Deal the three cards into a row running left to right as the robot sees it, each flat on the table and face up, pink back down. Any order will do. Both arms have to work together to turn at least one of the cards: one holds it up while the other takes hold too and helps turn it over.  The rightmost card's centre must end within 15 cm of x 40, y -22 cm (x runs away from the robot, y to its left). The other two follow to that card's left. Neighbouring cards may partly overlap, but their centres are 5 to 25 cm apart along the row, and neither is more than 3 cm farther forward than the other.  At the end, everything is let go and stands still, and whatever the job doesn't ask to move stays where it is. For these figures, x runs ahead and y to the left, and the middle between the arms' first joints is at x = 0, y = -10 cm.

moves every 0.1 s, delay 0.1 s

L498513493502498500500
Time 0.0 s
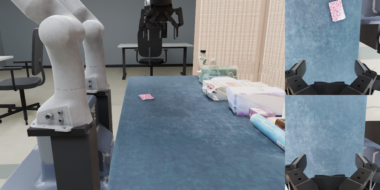C516 R517512460504600499400504499085e395430461 L513515586497600501400497501085e397429586

L496526486503497500500
L495535480504497500500
L498522487502497500500
L499518489502497500500
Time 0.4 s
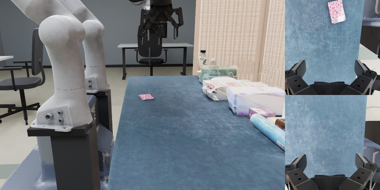C516 R517512460504600499400504499085e395430461 L511525581497600505400497498085e398429585

L497523487503497500500
L495534481504496501500
L497524487502497500500
L499519489502498500500
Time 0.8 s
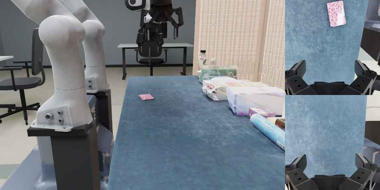C516 R517512460504600499400504499085e395430461 L509535576496599509400497493085e402427583

L498523487503497500500
L495534482504496500500
L498524487502497500500
L498520490502497500500
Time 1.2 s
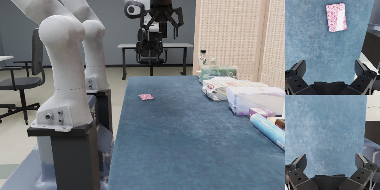C516 R517512460504600499400504499085e395430461 L508546570495599513401497488085e409425582

L498524488503496500500
L496534483504497500500
L499524490502498499500
L500520492502497499500
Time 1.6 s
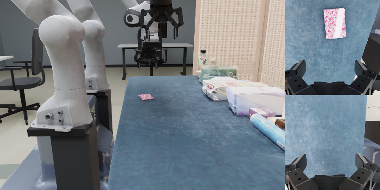C516 R517512460504600499400504499085e395430461 L506556565494598517401497484085e419423579

L498525491504497499500
L496534485504497500500
L499524489502497500500
L502515497502498500500
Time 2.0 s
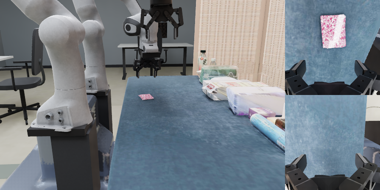C516 R517512460504600499400504499085e395430461 L504567560494598520402498479085e431422577

L501514497
L498519494501499500500
L500516496
L502510498501499499500
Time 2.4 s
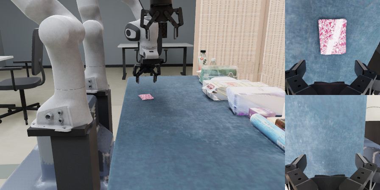C516 R517512460504600499400504499085e395430461 L504573559494597522403499477085e441422576

L501507498
L499507497501500500500
L500507498
L501508498501499500500
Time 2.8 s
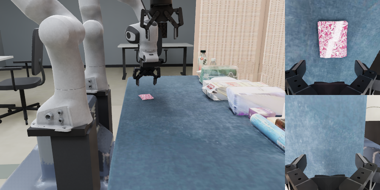C516 R517512460504600499400504499085e395430461 L504576558494597523403500477085e446423577

L501508498
L501505498
L501502499
hold
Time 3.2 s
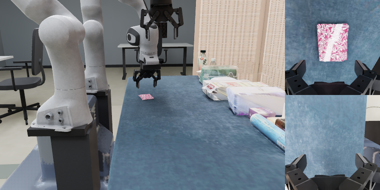C516 R517512460504600499400504499085e395430461 L504579557494597523403500476085e451424577

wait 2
L499508500
L499514499
L499517498
L502512499
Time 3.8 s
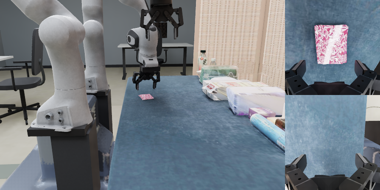C516 R517512460504600499400504499085e395430461 L503583557494597524403500476085e455425578

L502508500
L500508500500501500500
L500508499
L501508499
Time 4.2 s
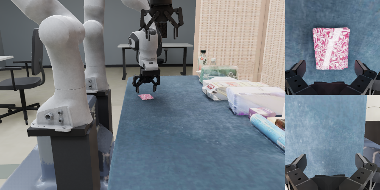C516 R517512460504600499400504499085e395430461 L503586557494597524403500477085e461427579

L501507499
L500506500
L501503500
hold
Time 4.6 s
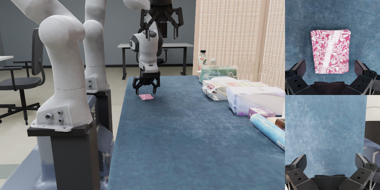C516 R517512460504600499400504499085e395430461 L503589557494597524403499477085e465428580

hold
hold
hold
L500500500500500500466
L500500500500500500466
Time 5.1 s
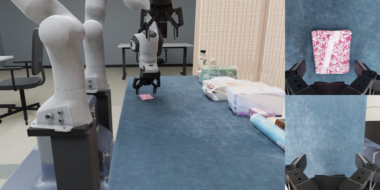C516 R517512460504600499400504499085e395430461 L504589557494597524403500477083e465428580

L500500500500500500469
L500500500500500500479
L500500500500500500488
hold
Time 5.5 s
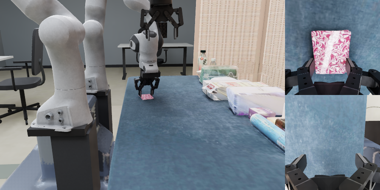C516 R517512460504600499400504499085e395430461 L504589557494597524403500477053e465428580

hold
hold
R502503505504500500500 L500485500500500500460
R504505510509500500500 L500470500500500500460
R505507512512500501500 L499458501501501499460
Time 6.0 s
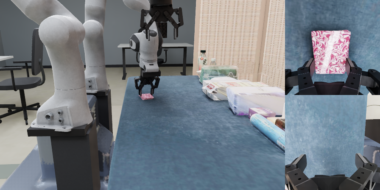C516 R517512461504600503400504500085e396430461 L504586557494597523403499477053e461427579

R504505507507500501500 L497472501
R504504508507499500500 L500478499498500501490
R505504512509499500500 L507474498496500501490
R505507513512500500500 L511462500496501500490
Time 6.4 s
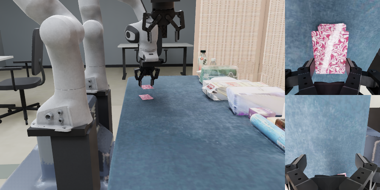C516 R518514465503599516400504500085e398428458 L505574557494597522403500477053e442423576

R505506507507500500500 L504473499
R504505510508500500500 L506480496492501501490
R505506514512500501500 L513478494486501501490
R505507512512499501500 L514474496487501500490
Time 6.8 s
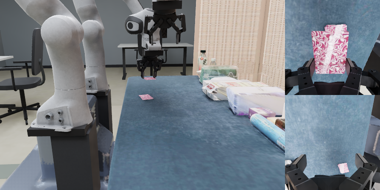C516 R520516470503596529400503501085e401427455 L509562555495599514402498478053e430422576

R507509512512499500500 L509478493487502500490
R507506519515500500500 L510482488483503499490
R507509521517500501500 L515481490479503499490
R508511518517499501500 L513481491480503499490
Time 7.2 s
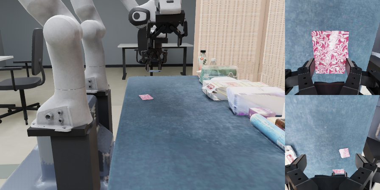C516 R522519476503588548400503501085e407426452 L515553552495599491402494482053e425422581

R508508519517499500500 L511484486480503499490
R508507520517500500500 L512485485480502498490
R507507520517500501500 L513487485480502498490
R507508520517499501500 L513488484480503497490
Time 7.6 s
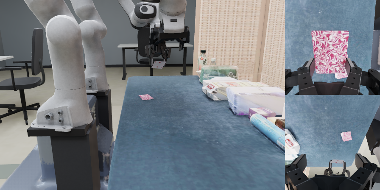C516 R525523484502573568400502501085e416424449 L520546547496593463401490487053e426421585

R508507519517499500500 L513489482480503497490
R508506519517500500500 L513489482480502497490
R507506520517500501500 L513491481480502497490
R507507520517499501500 L513492480480502496490
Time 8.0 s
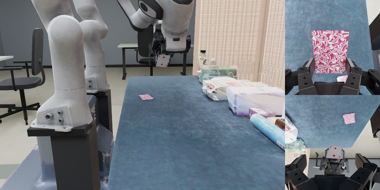C516 R527525492502554584400502501085e429422449 L525542540497579438401491493053e433421587

R507506520517499501500 L511493479481501496490
R507506520517500501500 L511493479481501496490
R506505520517500500500 L510494478480501496490
R506505520516500500500 L510495478480501496490
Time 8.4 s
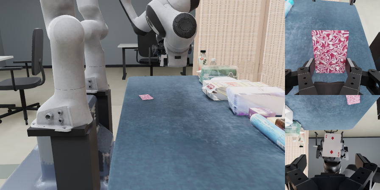C516 R529528501501531595400500501085e446423454 L529539532498558419400493497053e442422586

R506505520516499501500 L508497478481501496490
R505503519515499500500 L506496479482500496490
R504502512510500500500 L504497486488500497490
R502501509505500500500 L502498489494500498490
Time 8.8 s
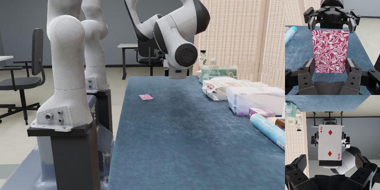C516 R531530509500510600400500500085e462427461 L531538523499536407400497499053e454424584

R501498508504500500500 L502495489496500498490
R501500509504500500500 L501497488495500498490
R501503509 L500500490496500499490
R502502507502500500500 L501499492497500499490
